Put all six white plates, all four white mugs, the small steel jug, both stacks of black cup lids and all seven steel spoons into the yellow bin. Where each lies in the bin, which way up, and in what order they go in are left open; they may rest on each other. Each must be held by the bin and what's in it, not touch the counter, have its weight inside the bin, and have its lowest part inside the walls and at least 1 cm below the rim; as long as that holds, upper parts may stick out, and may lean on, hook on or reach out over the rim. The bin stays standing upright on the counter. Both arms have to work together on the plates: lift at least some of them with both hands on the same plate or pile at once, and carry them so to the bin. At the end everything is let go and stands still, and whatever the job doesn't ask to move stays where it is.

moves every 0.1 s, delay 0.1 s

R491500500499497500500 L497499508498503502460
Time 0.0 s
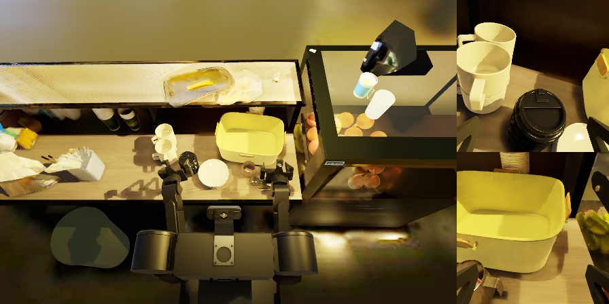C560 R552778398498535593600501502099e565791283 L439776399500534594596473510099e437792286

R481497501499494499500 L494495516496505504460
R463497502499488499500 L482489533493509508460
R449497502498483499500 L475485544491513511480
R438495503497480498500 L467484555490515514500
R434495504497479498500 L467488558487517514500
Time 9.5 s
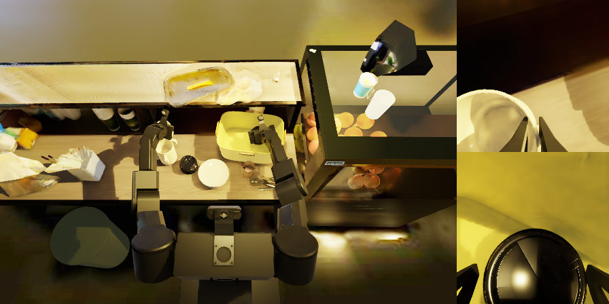C560 R538805460477573565594500533099e571751356 L425780450522573565594501467009e406758343

R497503498
R499503498
R500503499
R500503499
hold
hold
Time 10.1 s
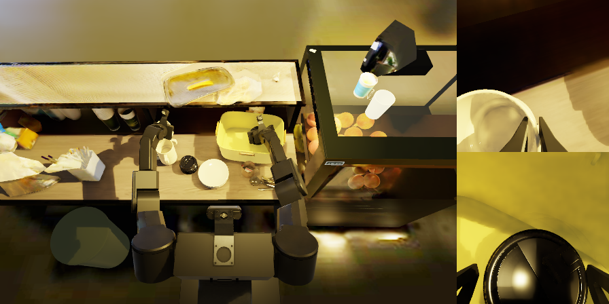C560 R537805460477573565594500533099e570752356 L425780450522573565594501467009e406758343

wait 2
R502494495 L503493499
R503487492 L507486498502501500492
R504473489 L518478497506503501492
R513460490503501501500 L525478494507504503492
R512448485504500497500 L534479492508506504492
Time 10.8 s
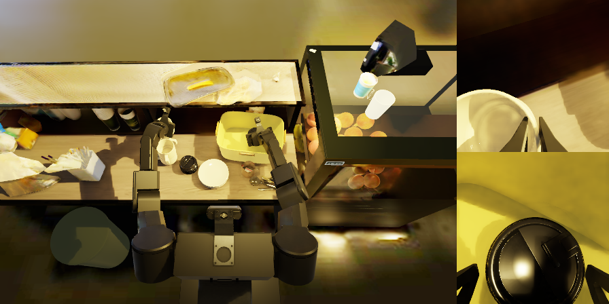C560 R537802453478576561594500534099e574756352 L431770450524568569593504464010e408759343

R506443479504499492500 L538484489507506504492
R499439471506496487500 L548484486506506505491
R498438465506495483500 L559481485506507505491
R508447457507492482460 L568485484503508503491
R516456452508489483460 L569490485500507503491
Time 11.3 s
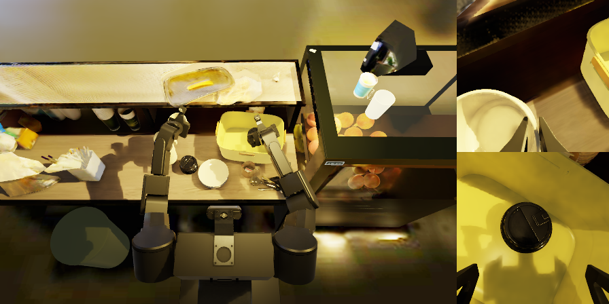C560 R539778437494578562590477538085e586758342 L455760445528562573589512455010e417764343

R529474449508489484460 L568496487498506503491
R530485450508488485460 L569498488498506501491
R528498447507486484471 L569501491498506500491
R526504445508484484488 L568503494499505501491
R524514444507484483500 L565509499499505501491
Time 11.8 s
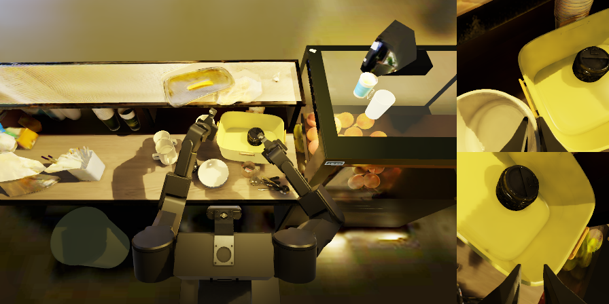C560 R552774413501571570569448551019e607755325 L488759439534565568584511447010e435766347

R522519445506483482500 L565515502499506500491
R518523446506482483500 L556530507499505500491
R520525446506483483500 L550539512498505499492e518488512
R520530446504484484500 L534549518496505499492e508483515
R519532447504484484500 L520552524497505499492
